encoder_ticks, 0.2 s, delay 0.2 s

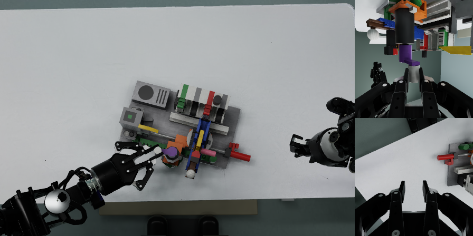R joints 134 -33 -77 98 11 38 -20, 307 -283 208, -1 9 -100, 37 92 8, 35. L joints -55 48 20 -103 -63 -34 -4, 326 78 171, 47 -84 -25, 87 49 0, 19. Camera 186 27 1243, 21 0 -98, -1 -100 0
3572,1673,1167,3168,2169,2476,1820,35,1420,2592,2275,876,1328,1662,2000,19

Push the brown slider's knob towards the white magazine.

3466,1649,1176,3130,2362,2508,1854,36,1420,2592,2275,876,1328,1662,2001,0
